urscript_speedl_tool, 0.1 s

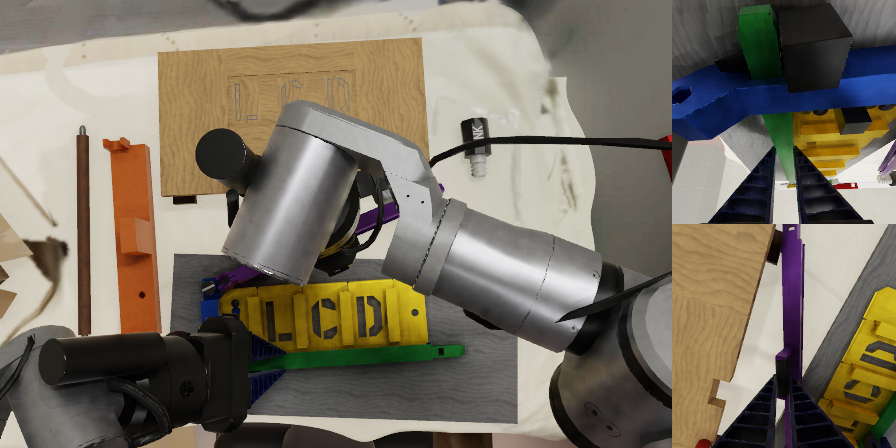R 4 708 65, 13 99 4, 40 -2 -92, 14. L -51 735 -96, 54 84 0, 0 0 100, 19. Camera 749, 3 100 10, 100 -3 0

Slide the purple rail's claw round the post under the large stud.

speedl(in_tool([0.042, -0.006, 0.003, 0.05, 0.07, 0.01]), a=5) # right
rq_move(255) # right
speedl(in_tool([0.000, 0.000, 0.000, 0.00, 0.00, 0.00]), a=5) # left
rq_move(255) # left
